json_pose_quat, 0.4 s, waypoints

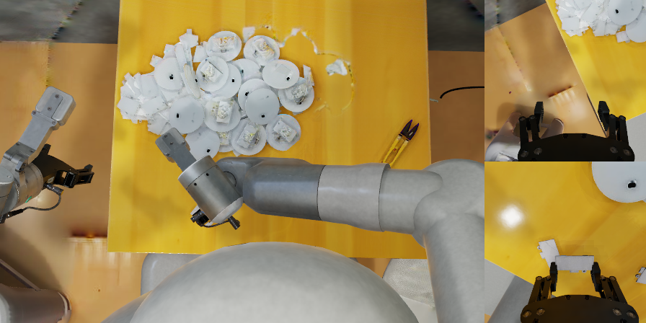R 249 69 37, 0 0 -100, 64 -77 1, 42. L 302 315 173, 36 -15 -92, -40 -91 -1, 69. Camera 124 22 1261, 17 1 -99, 4 -100 0
{"right": {"position": [0.249, 0.069, 0.037], "rotation": [0.003, 0.940, 0.341, 0.001], "gripper": 0.042}, "left": {"position": [0.302, 0.315, 0.173], "rotation": [0.036, 0.958, -0.204, 0.198], "gripper": 0.069}}

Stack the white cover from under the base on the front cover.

{"right": {"position": [0.227, 0.091, 0.020], "rotation": [0.003, 0.937, 0.349, 0.001], "gripper": 0.036}}
